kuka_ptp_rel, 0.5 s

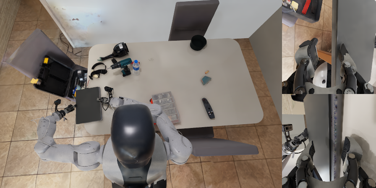R joints -20 -106 -14 -45 58 10 2, 429 316 38, 32 79 -52, 6 -57 -82, 60. L joints 61 -16 -30 -51 -38 -44 -35, 385 557 15, 62 -46 -63, 9 -76 64, 41. Camera 55 -39 1241, 32 -1 -95, -5 -100 -1

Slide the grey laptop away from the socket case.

R: PTP_REL {A1 -1.70, A2 -4.40, A3 1.49, A4 6.39, A5 -2.48, A6 -0.12, A7 2.00}
R: GRIP(60.1)
L: PTP_REL {A1 -0.20, A2 -1.61, A3 0.05, A4 2.01, A5 0.62, A6 -0.67, A7 -0.06}
L: GRIP(40.0)
